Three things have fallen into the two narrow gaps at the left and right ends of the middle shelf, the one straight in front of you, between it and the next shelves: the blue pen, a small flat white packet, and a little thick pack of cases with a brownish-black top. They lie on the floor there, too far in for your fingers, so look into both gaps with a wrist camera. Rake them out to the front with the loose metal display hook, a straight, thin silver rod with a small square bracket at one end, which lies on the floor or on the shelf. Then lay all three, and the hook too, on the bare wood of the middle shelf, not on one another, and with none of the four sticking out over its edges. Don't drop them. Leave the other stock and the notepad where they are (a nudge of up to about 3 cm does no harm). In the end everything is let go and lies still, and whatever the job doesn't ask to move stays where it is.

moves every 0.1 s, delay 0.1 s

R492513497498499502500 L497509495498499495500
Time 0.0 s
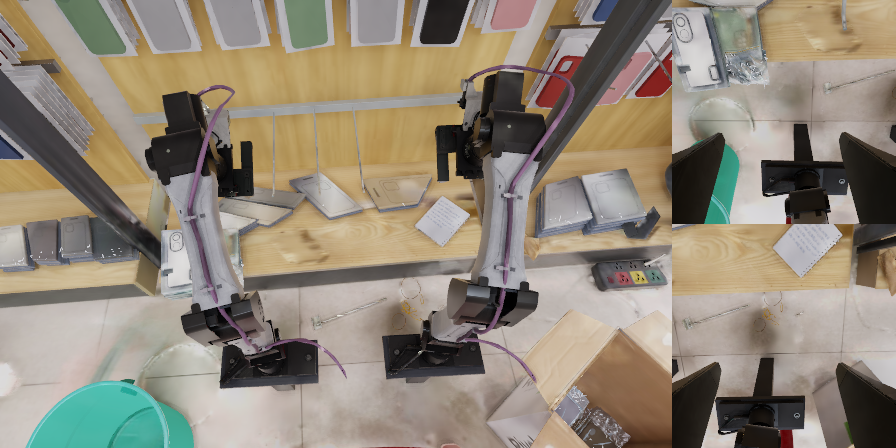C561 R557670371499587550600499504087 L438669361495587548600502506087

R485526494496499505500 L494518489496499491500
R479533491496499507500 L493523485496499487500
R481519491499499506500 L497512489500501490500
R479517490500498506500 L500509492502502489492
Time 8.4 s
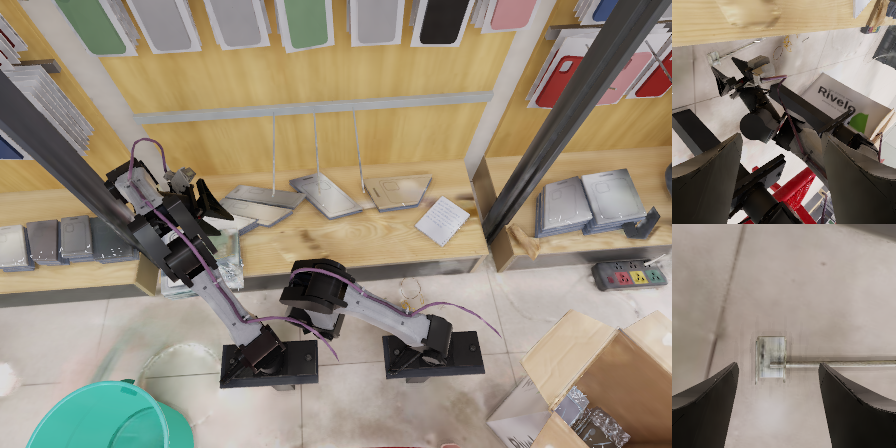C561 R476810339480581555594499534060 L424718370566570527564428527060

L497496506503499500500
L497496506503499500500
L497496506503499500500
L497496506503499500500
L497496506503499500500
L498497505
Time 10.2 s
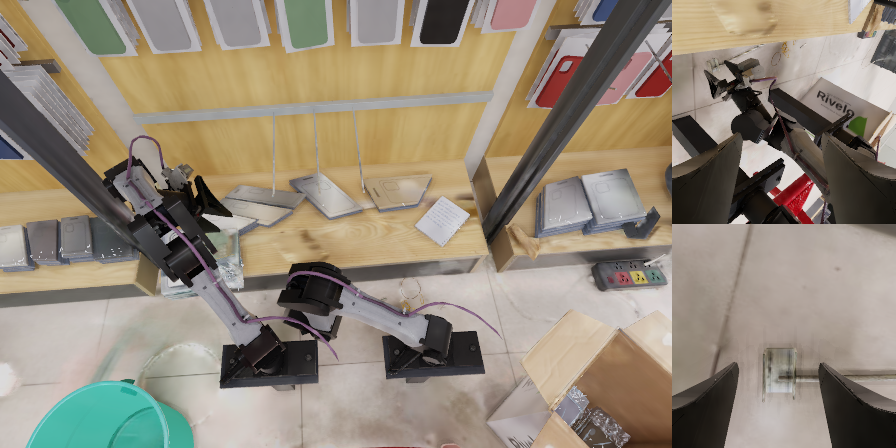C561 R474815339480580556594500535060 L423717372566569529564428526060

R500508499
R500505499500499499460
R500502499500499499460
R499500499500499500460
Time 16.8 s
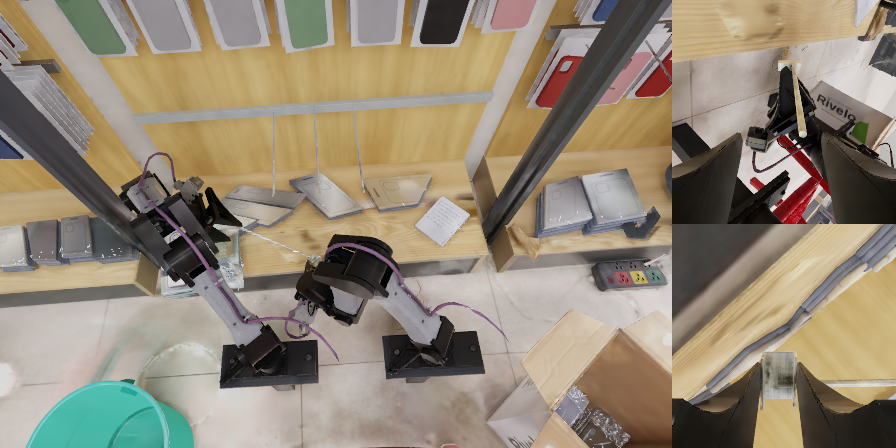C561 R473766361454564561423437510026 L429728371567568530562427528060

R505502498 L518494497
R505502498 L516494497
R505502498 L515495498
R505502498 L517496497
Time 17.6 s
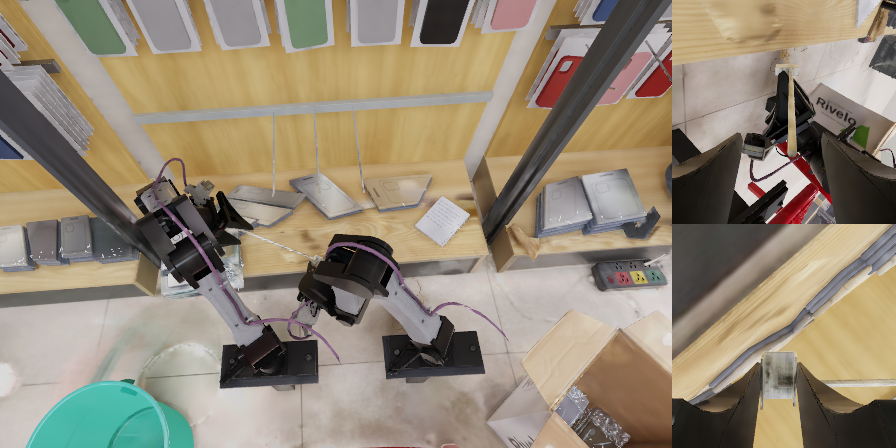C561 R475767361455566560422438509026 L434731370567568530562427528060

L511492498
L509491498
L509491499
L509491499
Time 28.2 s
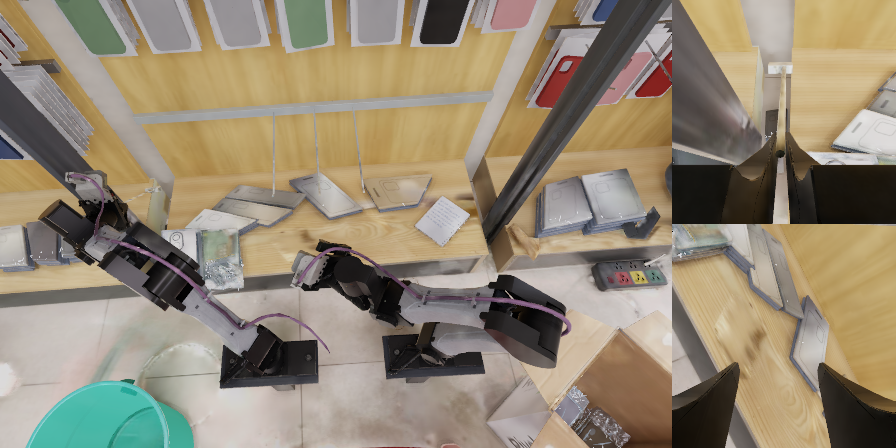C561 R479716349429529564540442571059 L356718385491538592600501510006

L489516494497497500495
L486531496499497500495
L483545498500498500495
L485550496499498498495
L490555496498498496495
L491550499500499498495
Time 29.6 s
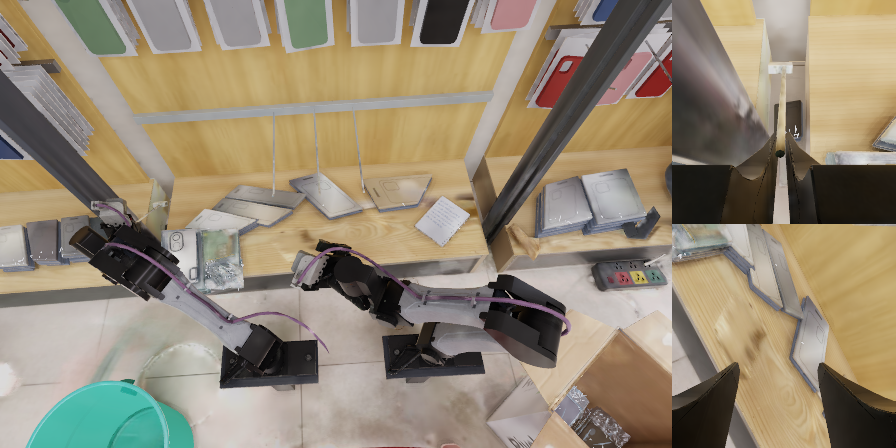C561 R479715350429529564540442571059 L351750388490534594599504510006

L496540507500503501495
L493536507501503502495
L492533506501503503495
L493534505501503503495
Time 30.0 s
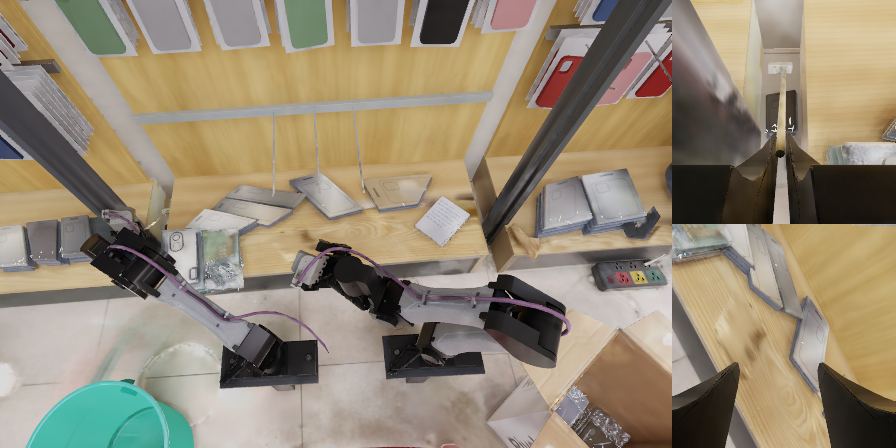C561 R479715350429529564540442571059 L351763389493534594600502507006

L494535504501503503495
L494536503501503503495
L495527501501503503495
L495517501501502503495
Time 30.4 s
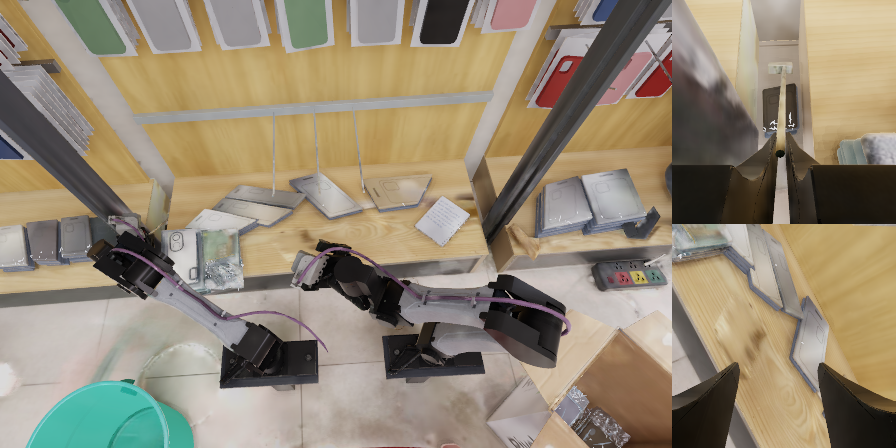C561 R479715350429529564540442571059 L351772390495534594600502504006

L494507491500501503495
L492502481499500503495
L492499472497500501495
L491495464496498499495
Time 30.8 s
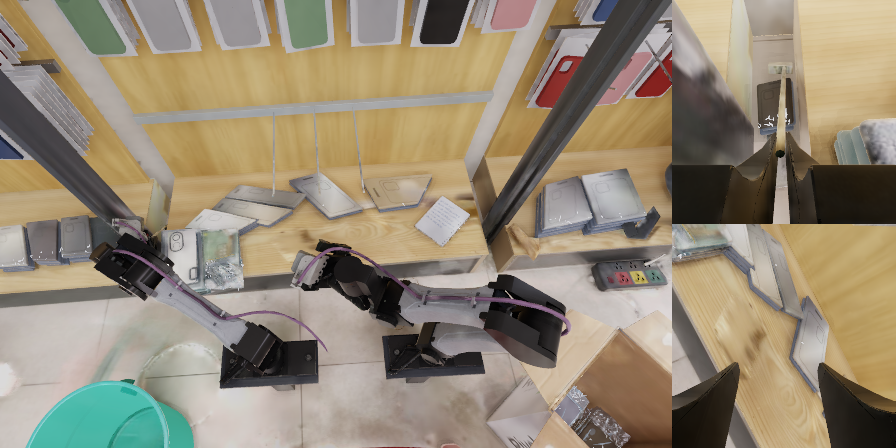C561 R479715350429529564540442571059 L352774388497535594600501503006

L488481465497497501495
L490476467496496501495
L491477468494497503495
L492479468493497504495
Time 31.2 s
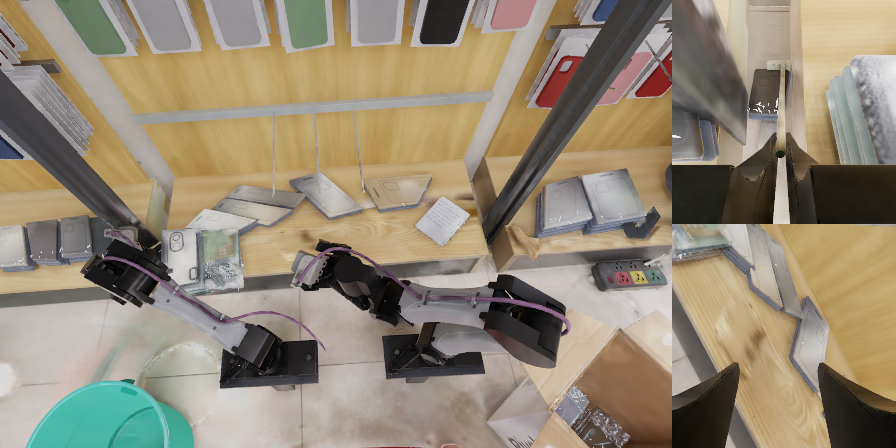C561 R479715350429529564540442571059 L353771377497541591600495506005

L493484467492498505495
L493490464491498505495
L493495462491498505495
L492497461491498505495
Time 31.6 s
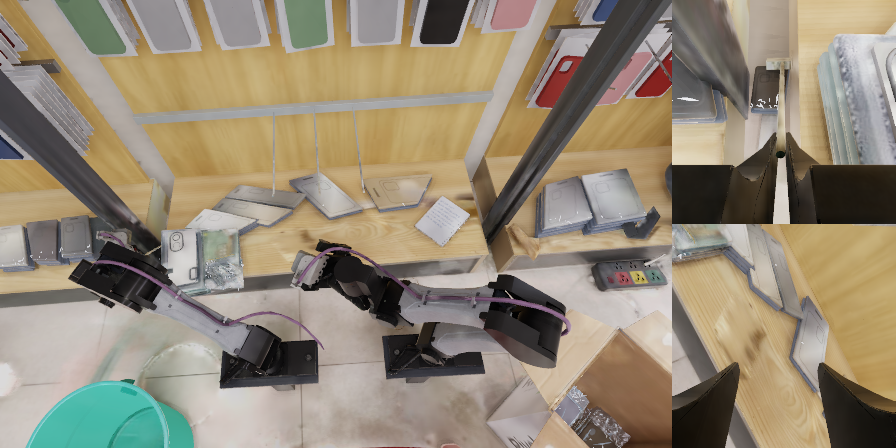C561 R479715350429529564540442571059 L354765369497547588600495506005

L492498461491498505495
L492498460491498505495
L492499459491499505495
L492499459491499505495
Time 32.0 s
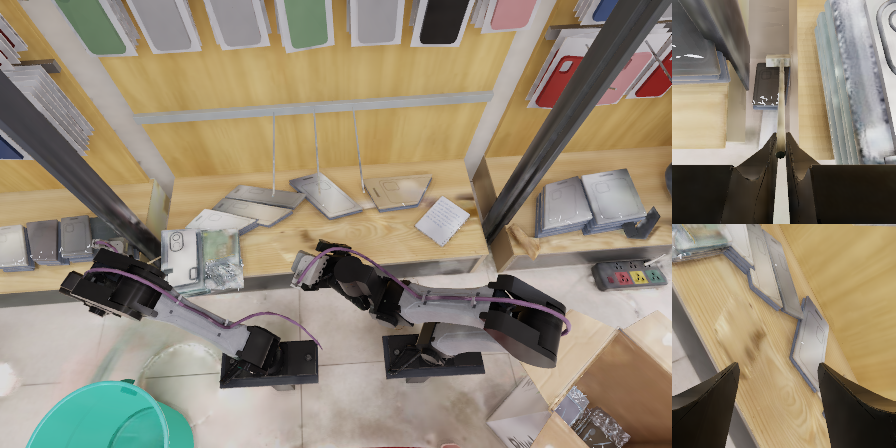C561 R479715350429529564540442571059 L355763359497553585600495507005

L492500459491499505495
L493500460491499505495
L493500460491499505495
L493500459490500505495
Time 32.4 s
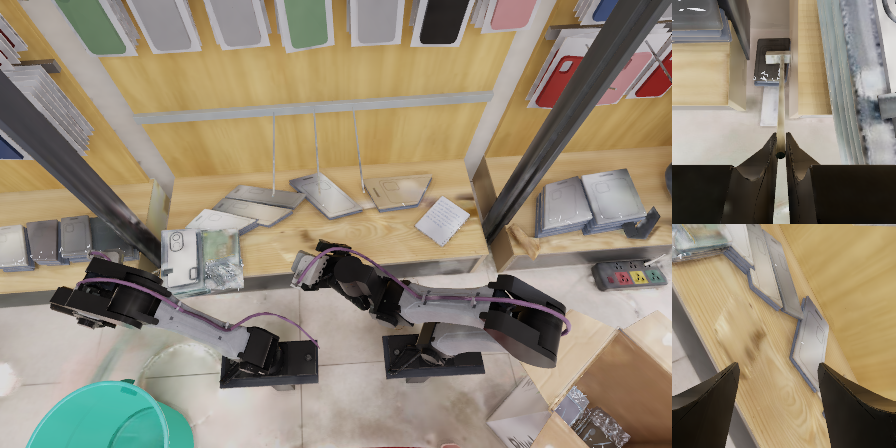C561 R479715350429529564540442571059 L355761347497559581600495507005

L494500459491500506495
L493500459491500507495
L495498461492500506495
L496496462493500506495
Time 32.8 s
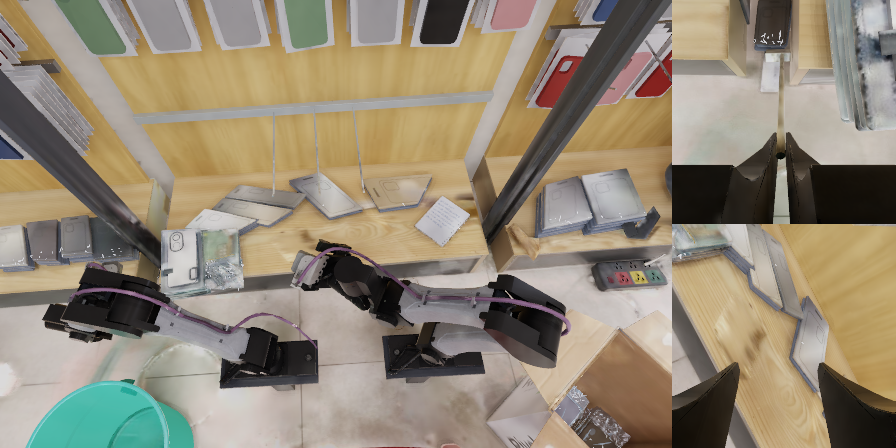C561 R479715350429529564540442571059 L357762335497565576599495509005

L495496465495500506495
L495497469496500505495
L495495480497500505495
L496492490498501504495
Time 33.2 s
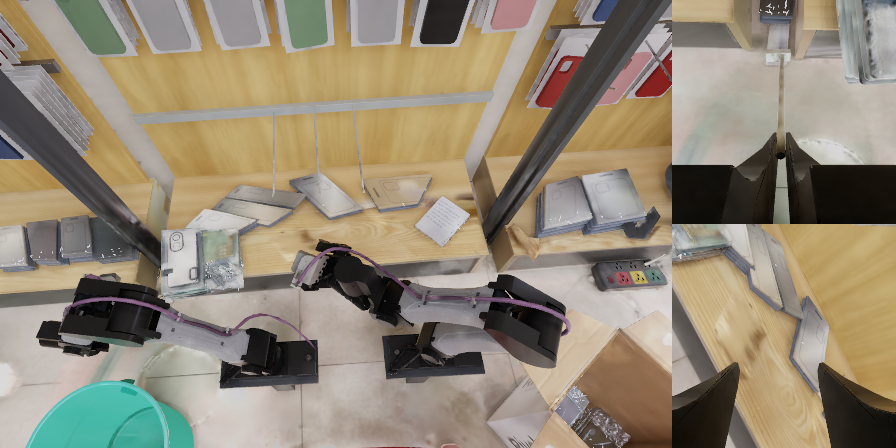C561 R479715350429529564540442571059 L357761327494568573599498510005

L496483499500501504495
L495475504501500503495
L495469505502500503495
L496465503502499503495
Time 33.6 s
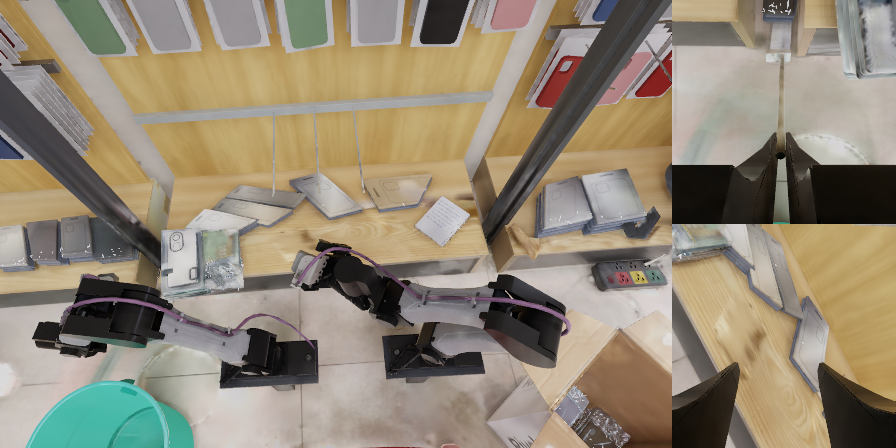C561 R479715350429529564540442571059 L357756327493568573600499510005

L496464503502499503495
L497462502503498503495
L496473502503499503495
L495483502502499502495
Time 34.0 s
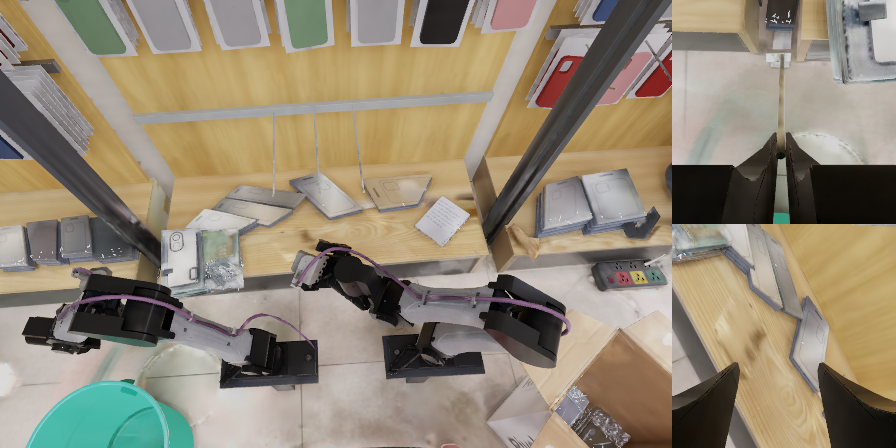C561 R479715350429529564540442571059 L357747327491567574599501511005

L497493501
L497495501
L497495501
L496495501
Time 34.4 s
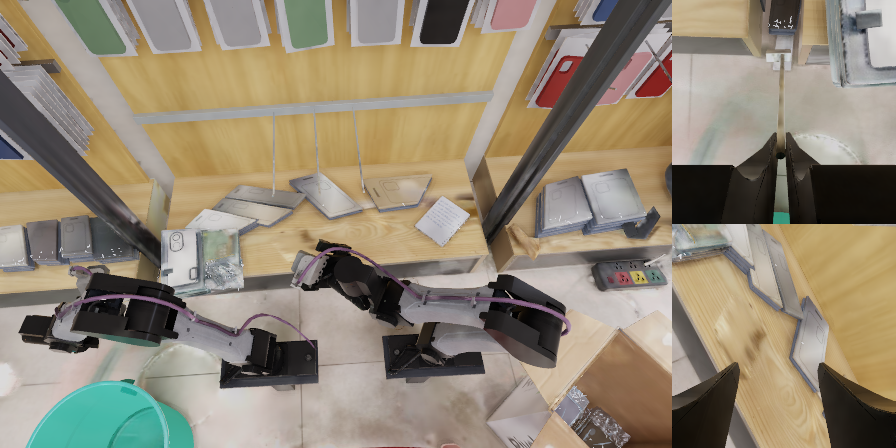C561 R479715350429529564540442571059 L357745327491567574599501512005

L496495501
L496495501
L496495501
L496495501
L496495501
L495495501
L495495501
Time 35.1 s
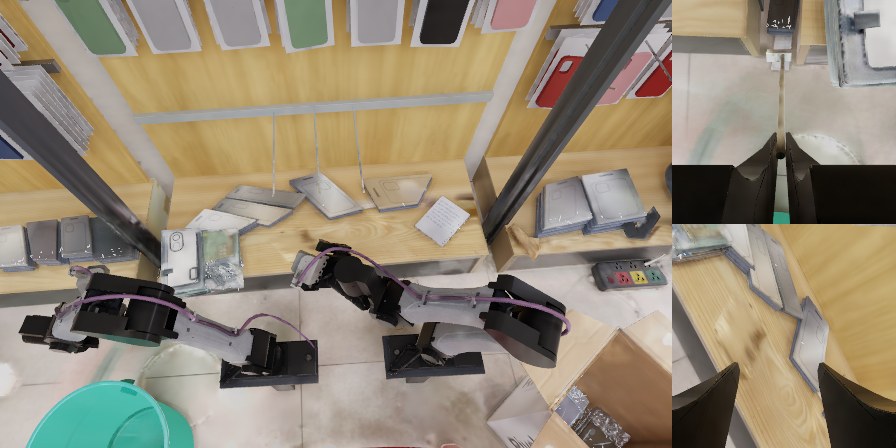C561 R479715350429529564540442571059 L358745327491567574599500512005

L495496501
L496496501
L496496501
L496496500
L496496501
L496496501
L496496501
L496496500
L496496501
L496497500
L497497500
L497497500
L497498500
L497498500
L494499515502501501495
L492501529503502500495
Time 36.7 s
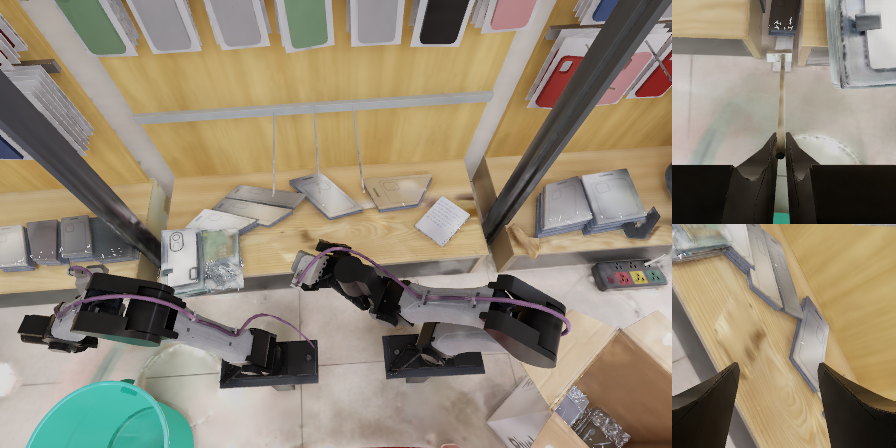C561 R479715350429529564540442571059 L357745327491566574599501512005

L492503532503502500495
L495508537503502498495
L497516537503501495495
L499518532502501494495
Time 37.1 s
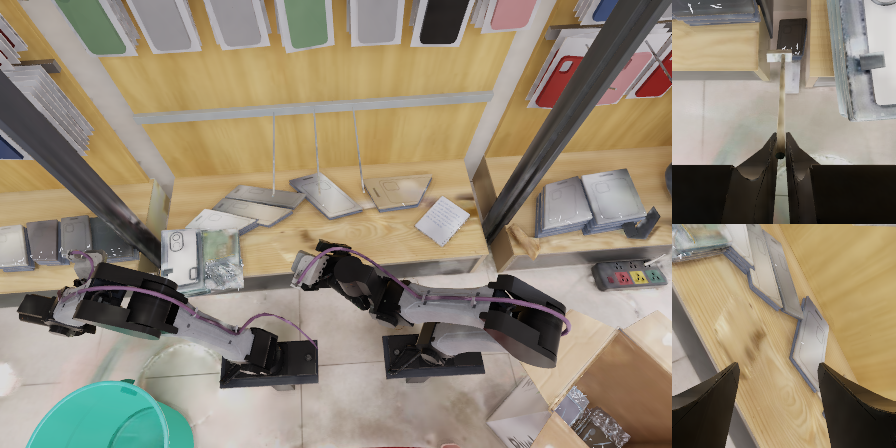C561 R479715350429529564540442571059 L354742338490564577600505509005

L500519534502500494495
L498518536502500495495
L497519538501500496495
L499521536500500495495
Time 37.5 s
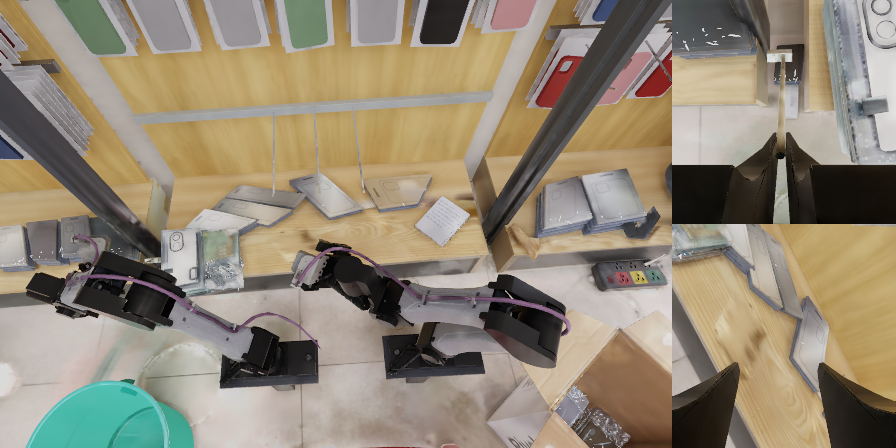C561 R479715350429529564540442571059 L352744351493561579600503506005

L499522533499499496495
L498522531498499497495
L498524530498499497495
L498527528497498498495
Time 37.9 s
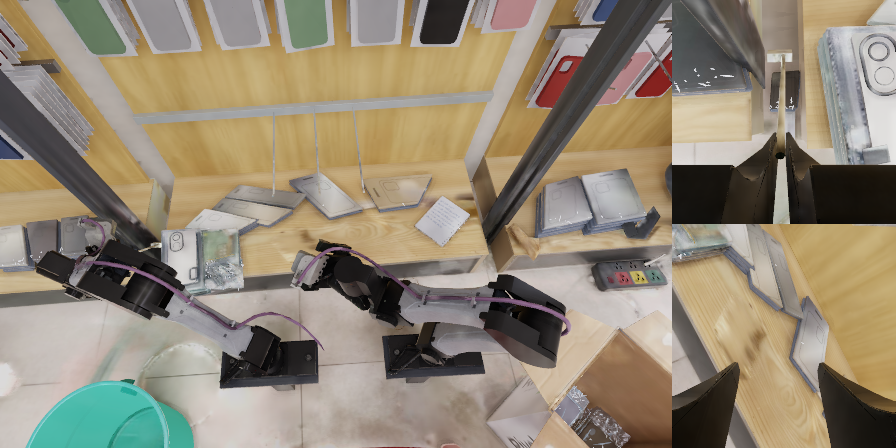C561 R479715350429529564540442571059 L352746363496559580600502504005

L499534524497498499495
L500540520495498499495
L500544514494499499495
L499546510494498500495
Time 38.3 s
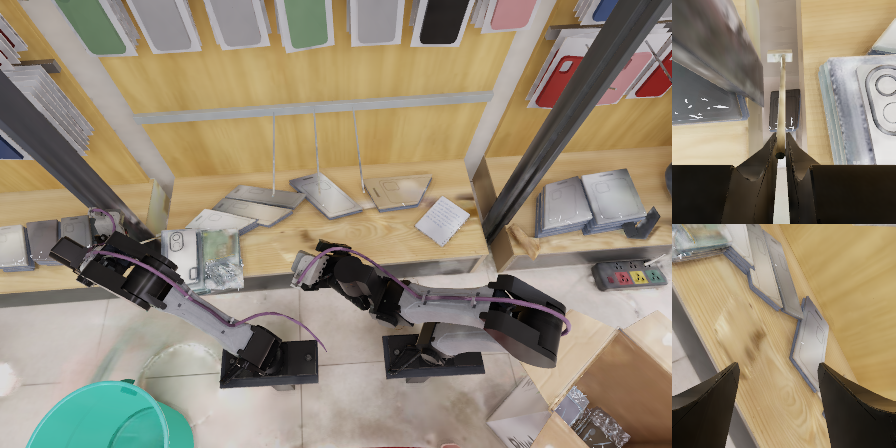C561 R479715350429529564540442571059 L352751371496559580600502503005

L497545507494498500495
L497545504494498500495
L497538502494498500495
L498531500495498500495
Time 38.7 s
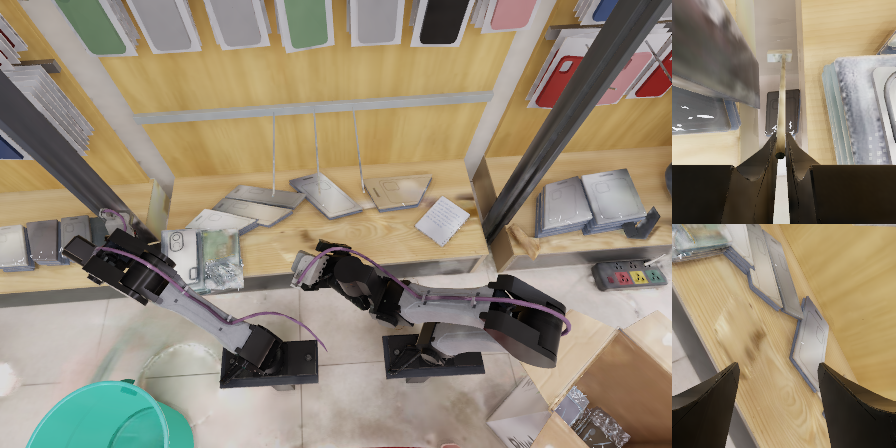C561 R479715350429529564540442571059 L353762374497562578600502503005

L496523491496497499495
L495519483497497499495
L496515472496496498495
L497513463495496497495
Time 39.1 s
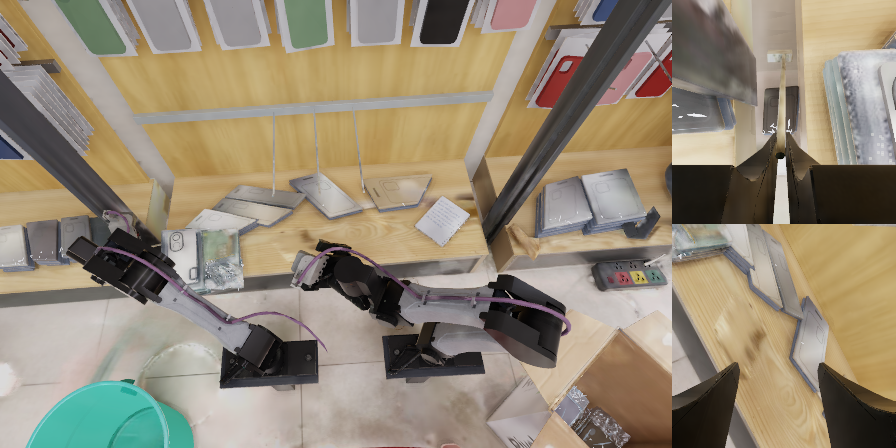C561 R479715350429529564540442571059 L353763374496563578600502503005

L500511455494496497495
L500505455495498499495
L499499458497500502495
L498498459497500504495
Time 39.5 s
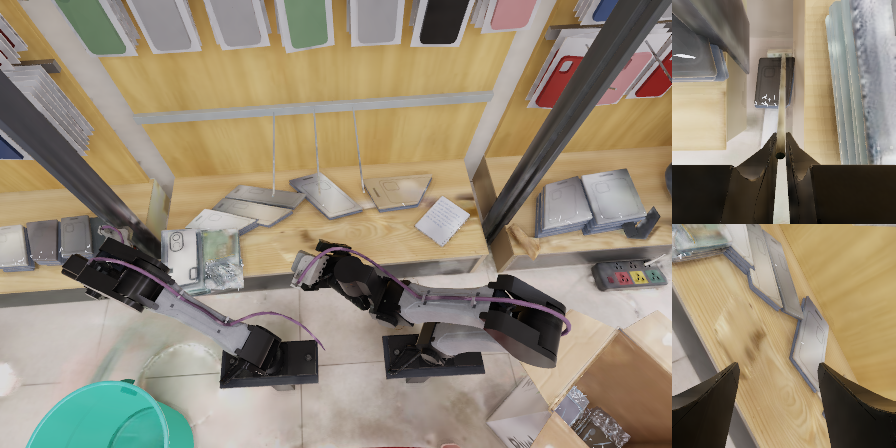C561 R479715350429529564540442571059 L354766361498566575600495507006

L498501458497500504495
L500504457496500503495
L501506456495500502495
L502507455495500502495
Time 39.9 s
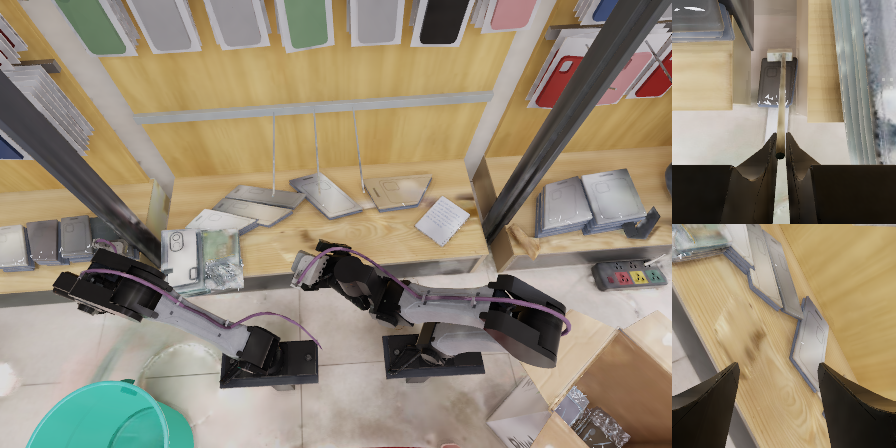C561 R479715350429529564540442571059 L354765350497567574600496508006

L502507455495501503495
L502507454495501503495
L502507454495501503495
L501507455495501503495
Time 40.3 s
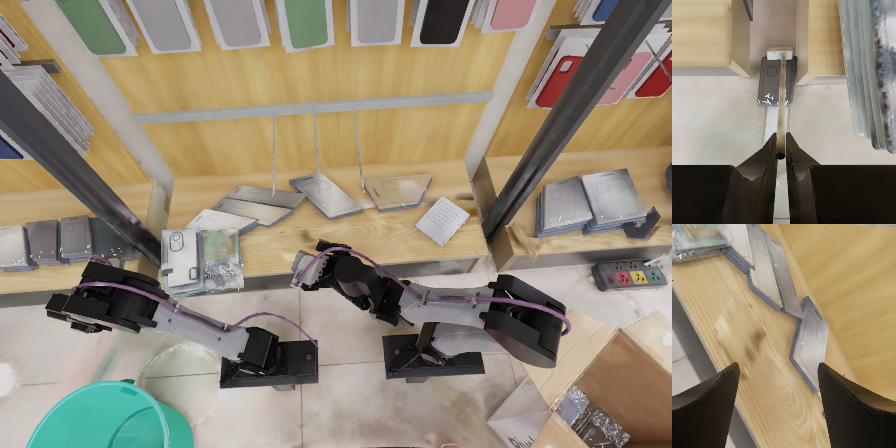C561 R479715350429529564540442571059 L354765338497568573600496508006

L502506456495501503495
L503506456494500503495
L503505461495500503495
L504506465495500503495
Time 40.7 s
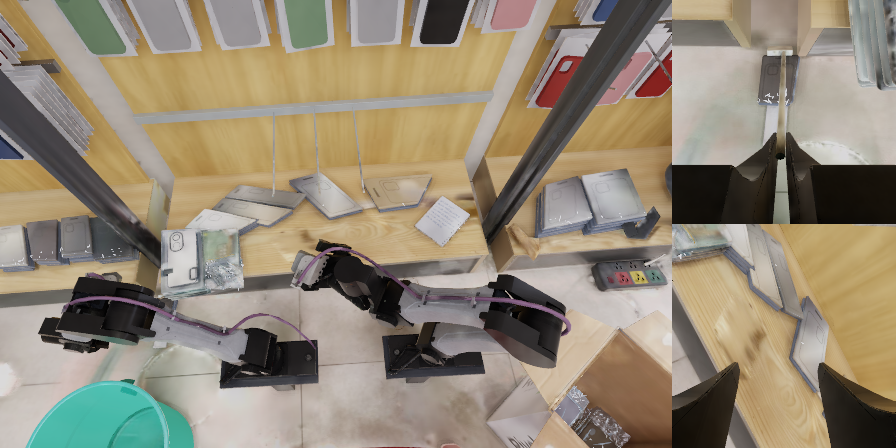C561 R479715350429529564540442571059 L355766327496569572600497509006

L504502478496500503495
L503498488497501502495
L502488498499501501495
L501480504502501501495
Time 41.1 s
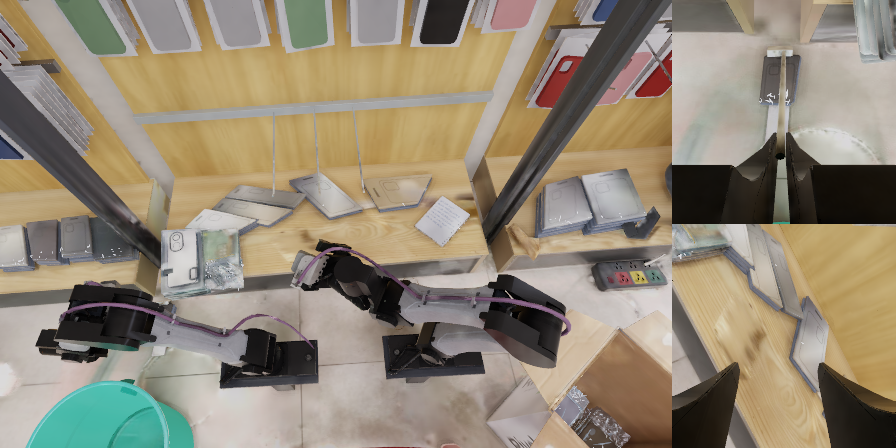C561 R479715350429529564540442571059 L356765324495570572600498509006

L499472506503501503495
L498467506505500503495
L499464505506499503495
L501464505506498502495
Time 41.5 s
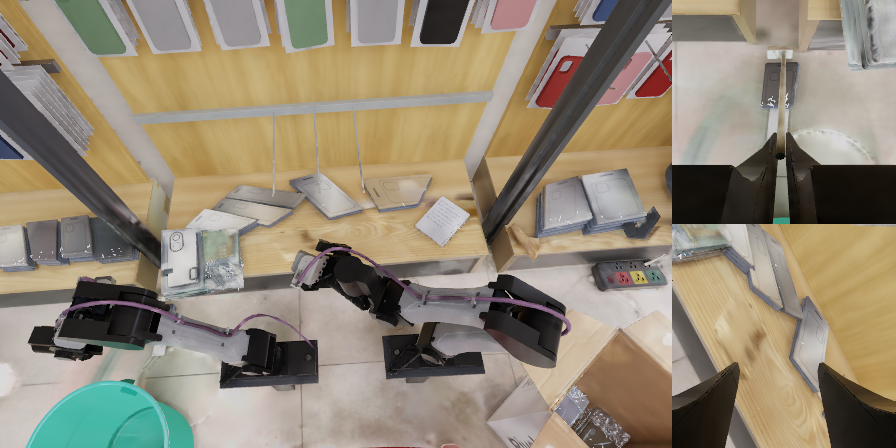C561 R479715350429529564540442571059 L355755325494567574600500509006

L504465503506498501495
L507466503506498500495
L507479502505499499495
L506492500503499499495
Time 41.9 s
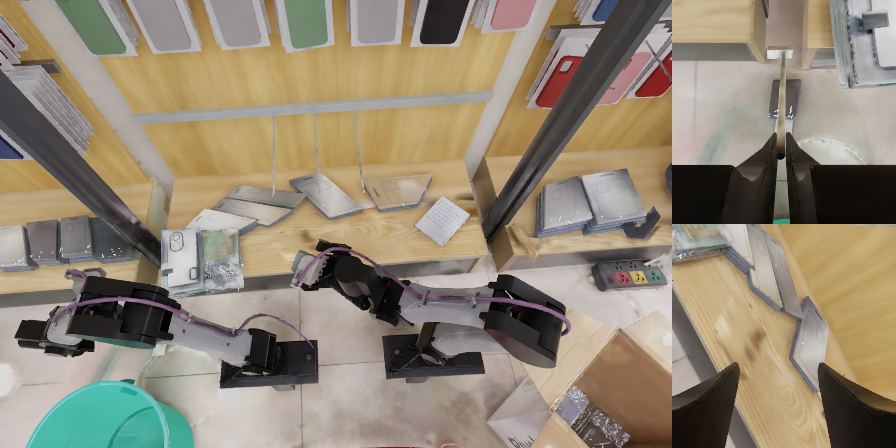C561 R479715350429529564540442571059 L355744327491564577600502510006

L506502499
L506505497
L507505497500499497495
L507505497
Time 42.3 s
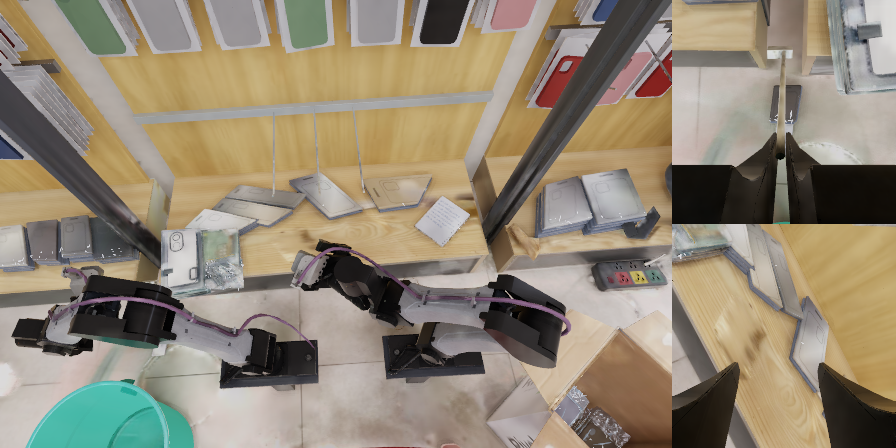C561 R479715350429529564540442571059 L355743327491562578599502510006

L507505497
L507505497
L507505497
L506505497
L505503498
L502501498
L502501498
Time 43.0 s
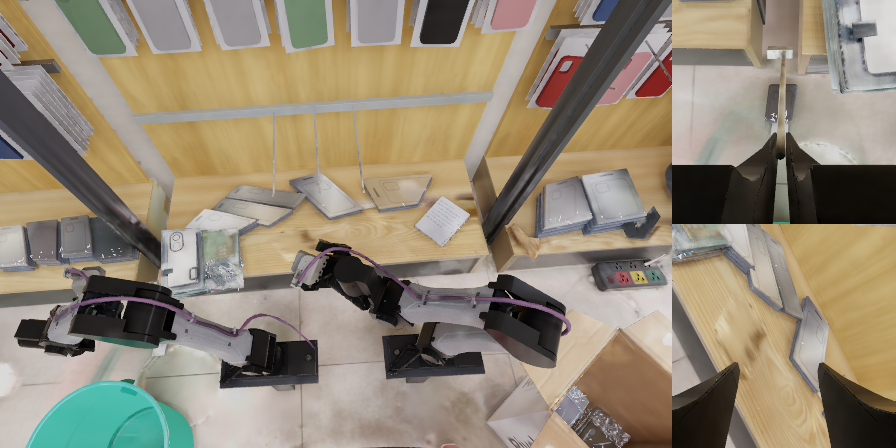C561 R479715350429529564540442571059 L357744327492563578599500510006

L501501498
L501501498
L501501498
L501501498
L501501498
L501501498
L501500498
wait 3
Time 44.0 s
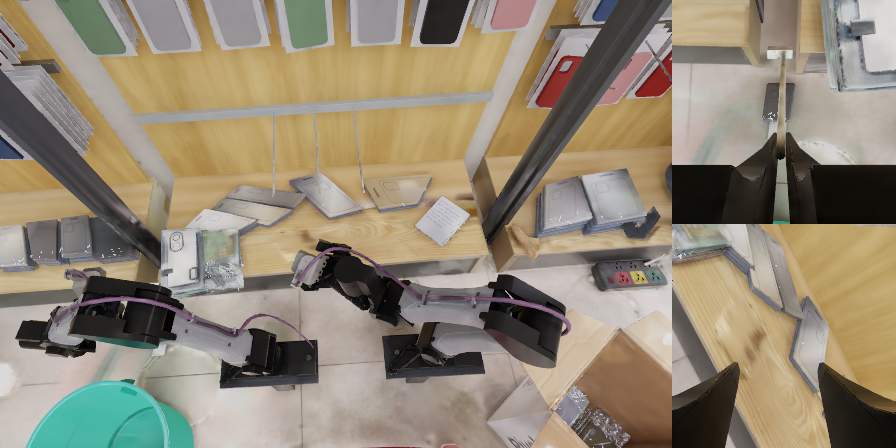C561 R479715350429529564540442571059 L357744327492563578599500511006

hold
L497511509
L494522518498500499495
L495525520498500498495
L500536525496501494495
L500546527495500494495
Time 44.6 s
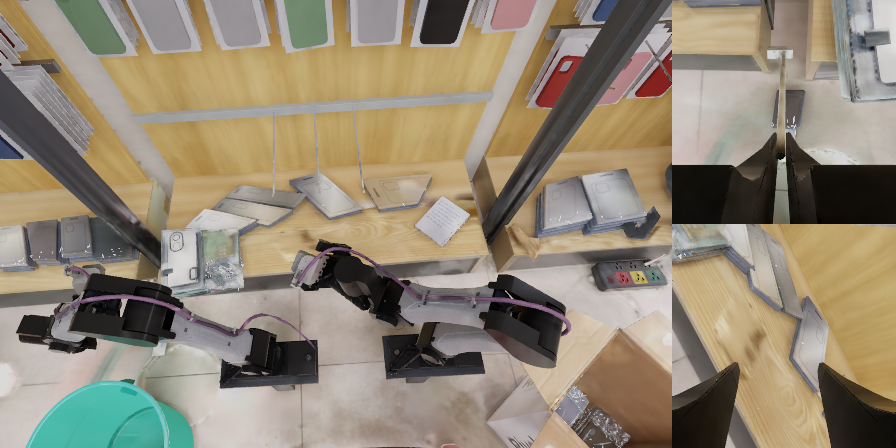C561 R479715350429529564540442571059 L354745330489562578599503511006

L499543523495500494495
L501543523494500494495
L499545524493499496495
L497537520494499498495
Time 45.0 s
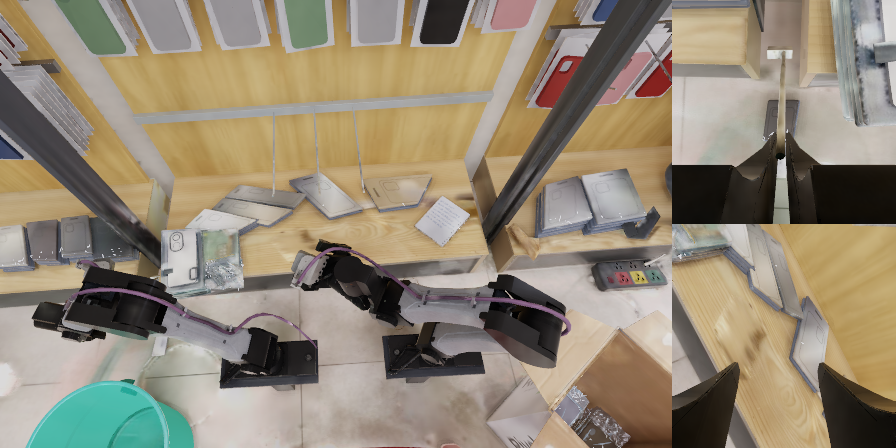C561 R479715350429529564540442571059 L354756339492564577599500510006

L500538518493500497495
L498539516492500498495
L498541508490499499495
L499539500489498499495
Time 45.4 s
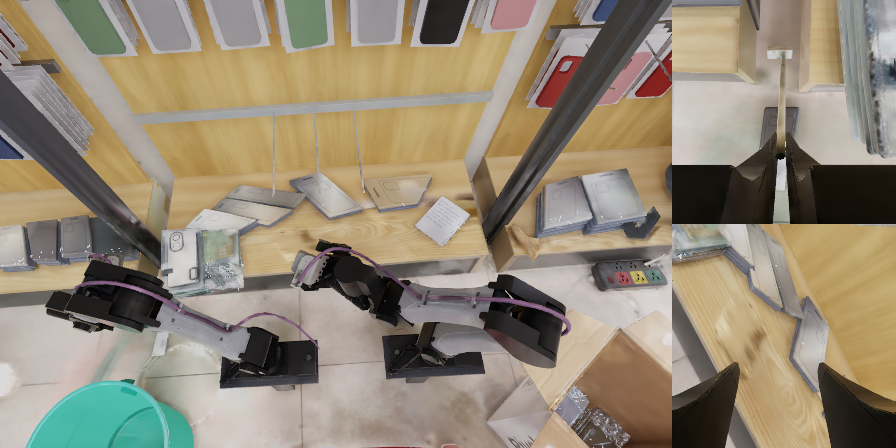C561 R479715350429529564540442571059 L355765343494567574599498510006

L500534485487496499495
L502532474486495498495
L507534468484495498495
L511536462483496498495
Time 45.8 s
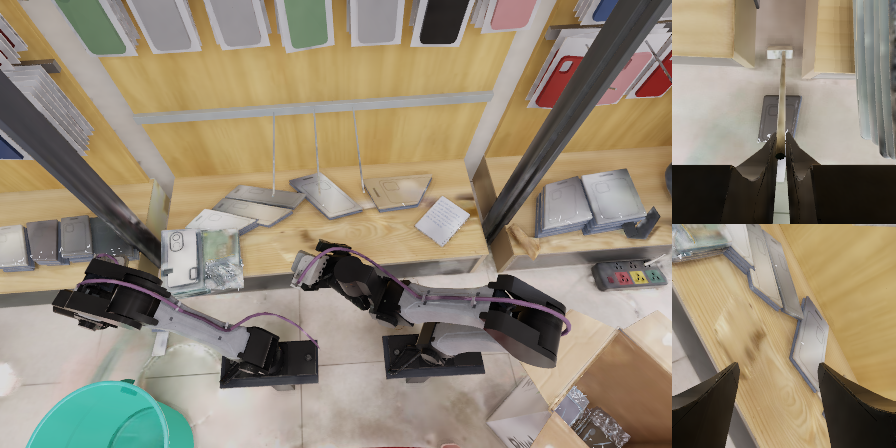C561 R479715350429529564540442571059 L354768341492572569599499512006

L513541454479495497495
L514542452476495496495
L512538460478497496495
L510534465480498497494
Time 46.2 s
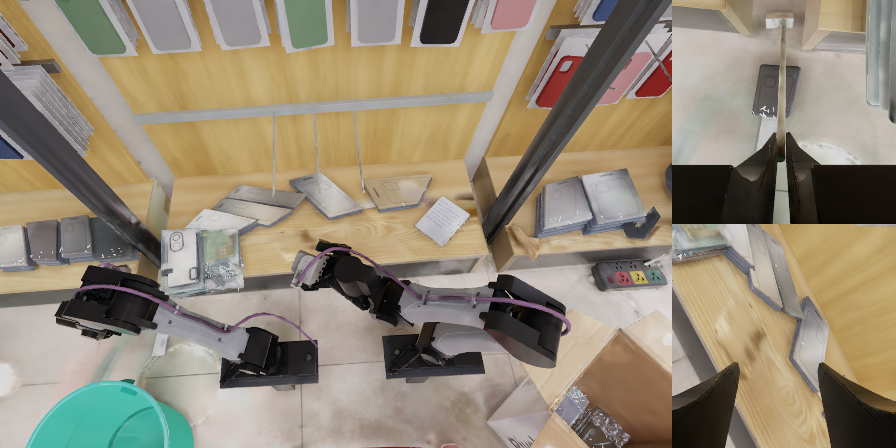C561 R479715350429529564540442571059 L356772333491578562599498517006

L507518471483499498495
L505502476485499498495
L502485479487500499494
L496470484489501502495
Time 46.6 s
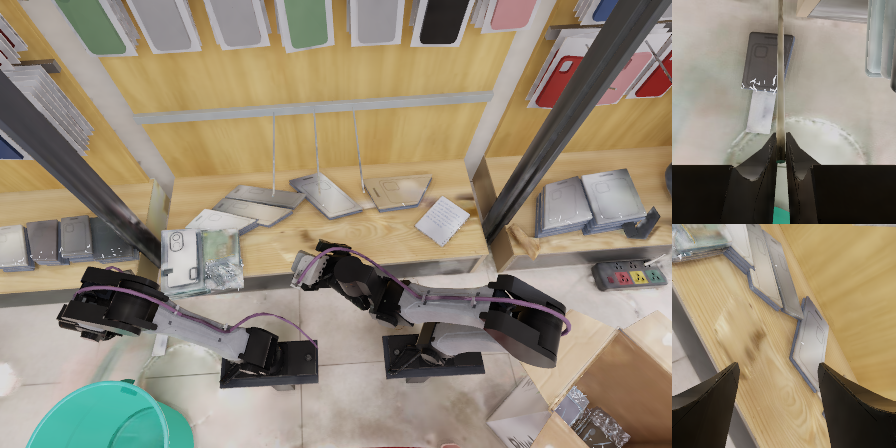C561 R479715350429529564540442571059 L360774327495584554598494518006

L489463489492501505495
L488459492494501506495
L488457493495501506495
L487458492495501506495
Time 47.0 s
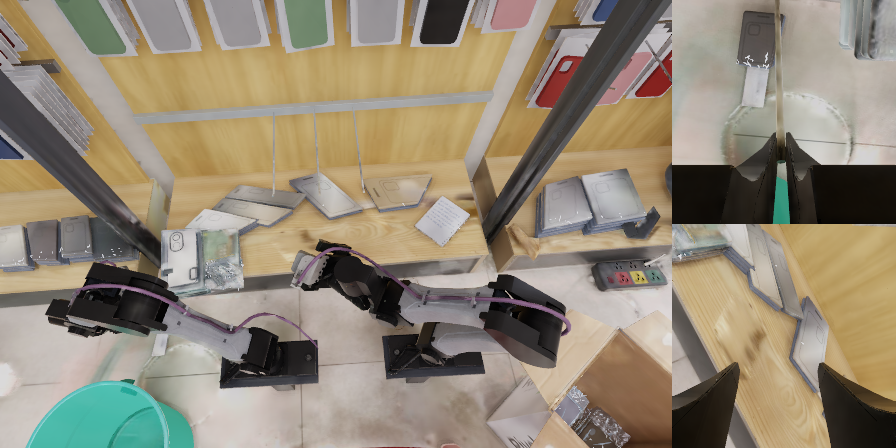C561 R479715350429529564540442571059 L362761324496588548598494519006

L488457491495500506495
L488457489495499507495
L489457488494499507495
L490456488494498507495
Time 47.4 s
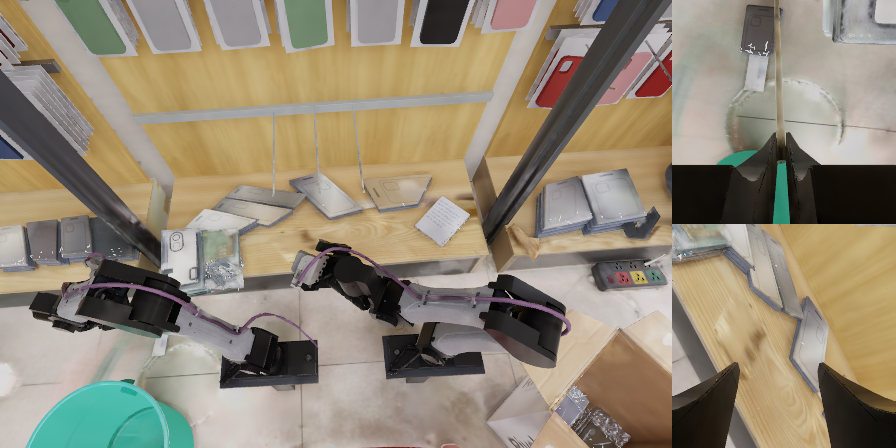C561 R479715350429529564540442571059 L363749322496589546598494520006

L492456487494498507495
L493458486494498506495
L492456492497493506495
L490455499500489505495
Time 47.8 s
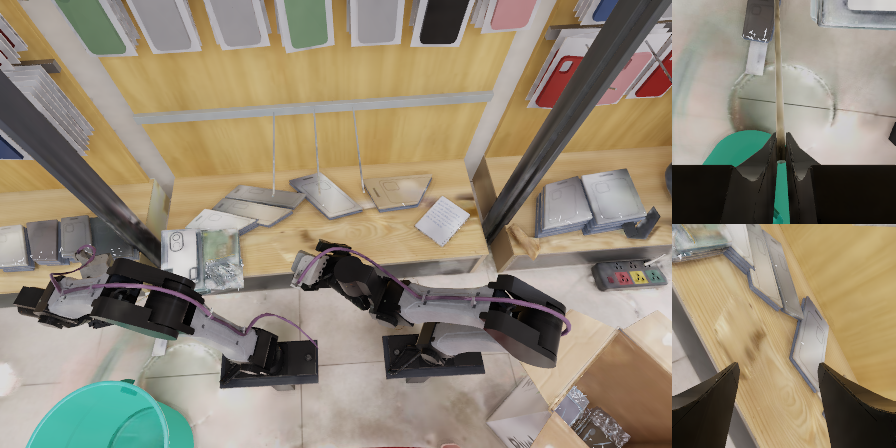C561 R479715350429529564540442571059 L366736319494590544597496522006

L492453504502486504495
L497454509504485502495
L504456513505484500495
L508457517507485498495
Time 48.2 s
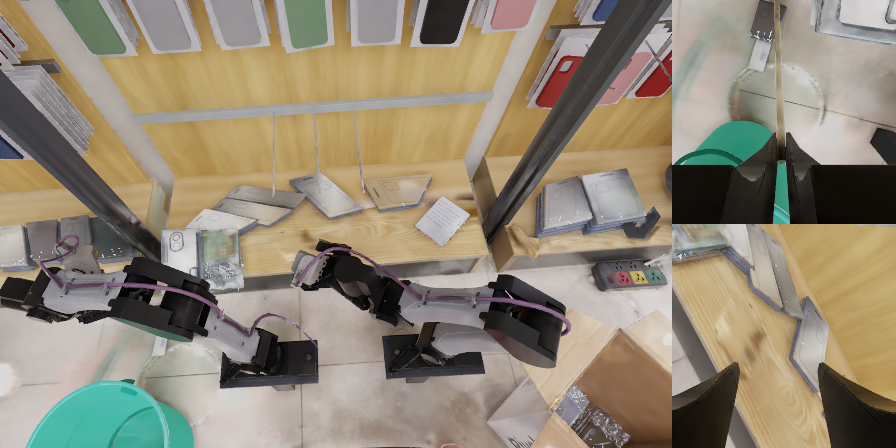C561 R479715350429529564540442571059 L367721320487588545593496536006

L504469515505489499495
L508472520505491497495
L516474523505491495495
L521470526506491494495
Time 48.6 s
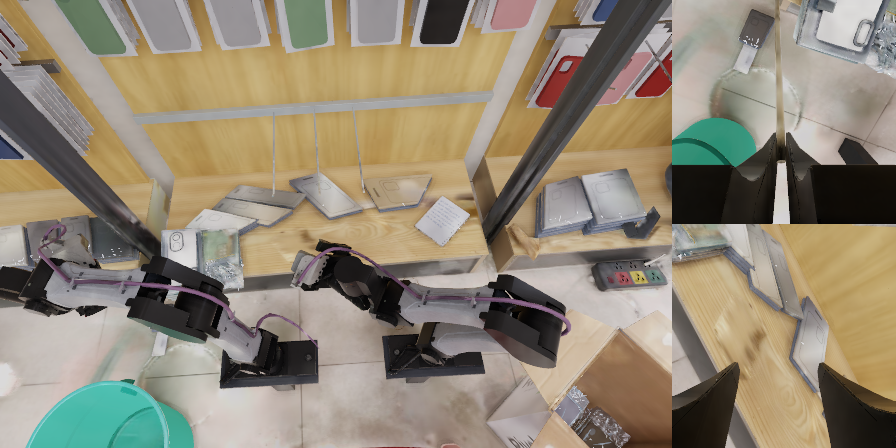C561 R479715350429529564540442571059 L371713323485586548588489546006

L513474521505493497495
L516478521504493495495
L521482523503493492495
L528481527503494490495
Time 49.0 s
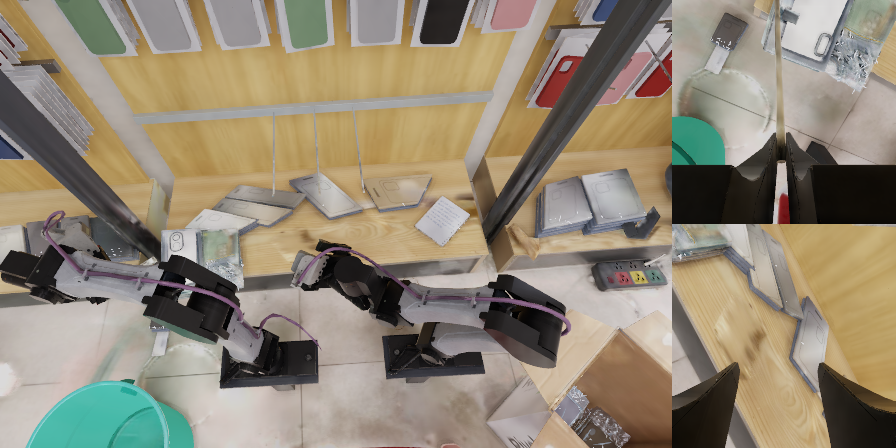C561 R479715350429529564540442571059 L380707329490585551582479552006

L518484522503495494495
L519486521502495494495
L525489521501495491495
L534490524501496488495
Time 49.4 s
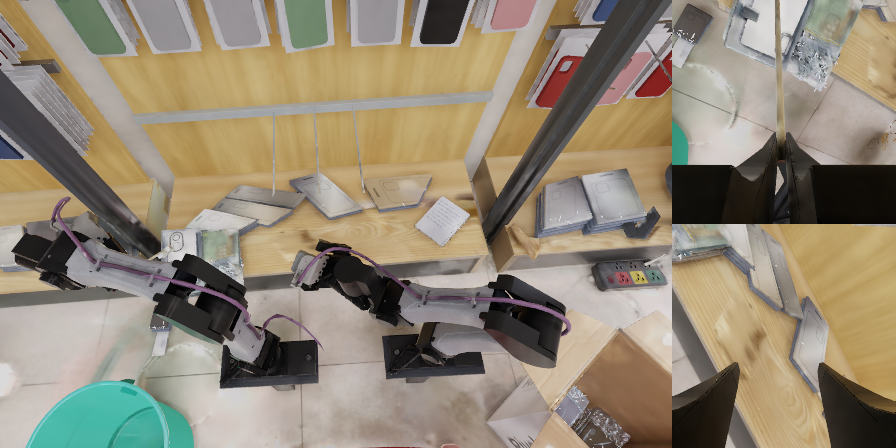C561 R479715350429529564540442571059 L389703335495584553577469555006

L523493519501497492495
L526497517500497490495
L532501517498497487495
L541503519496498484495
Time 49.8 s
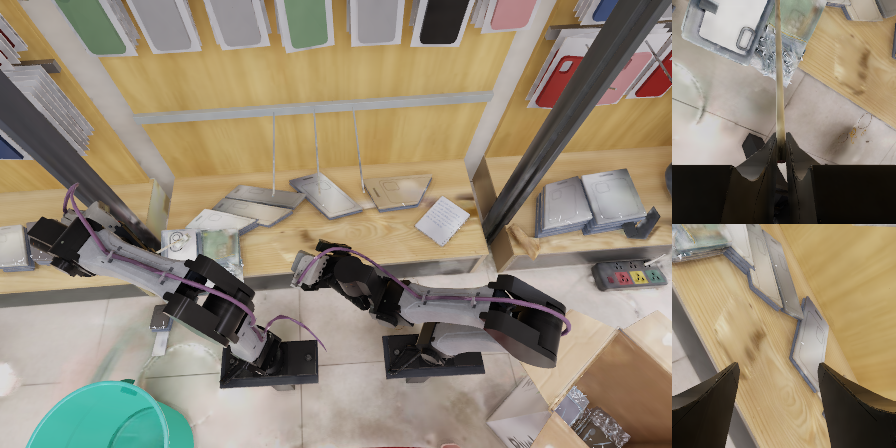C561 R479715350429529564540442571059 L397700340501584555573462557006

L528503515497498489495
L529504513496498489495
L533506513495498487495
L540506514494499484495
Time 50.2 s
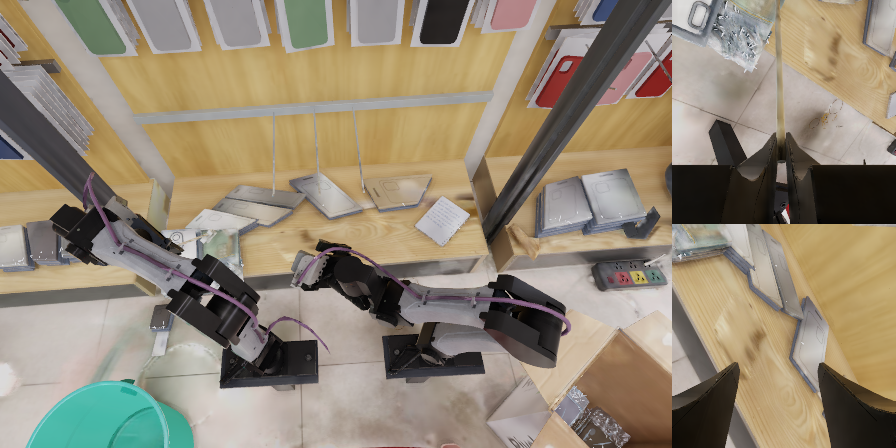C561 R479715350429529564540442571059 L409701346514584553566453559006

L542507513493499484495
L543508512492499484495
L541507511491499485495
L541508509490499484495
